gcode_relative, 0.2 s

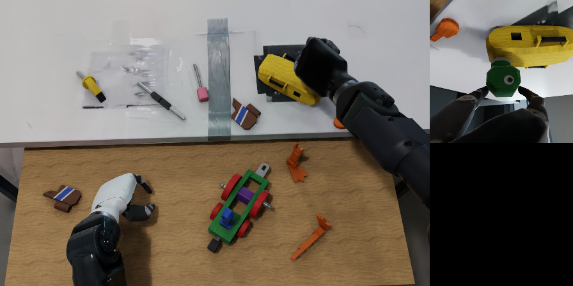R 673 -212 106, 62 -36 -69, 50 87 0, 46, tips 0 96 172, 1 159 187, -13 98 116, -31 103 119, -51 105 116. L 425 130 -38, 21 -67 -71, 95 31 -1, 25, tips 37 92 174, 37 136 184, 37 94 119, 53 96 115, 70 102 112. Camera 126 -17 905, 42 2 -91, 4 -100 0

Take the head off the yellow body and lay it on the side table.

T1 G91 G1 X-0.3 Y0.1 Z9.4 A0.0 B0.2 C0.0 S0.0
T2 G91 G1 X0.0 Y0.0 Z0.0 A0.0 B0.0 C0.0 S29.8
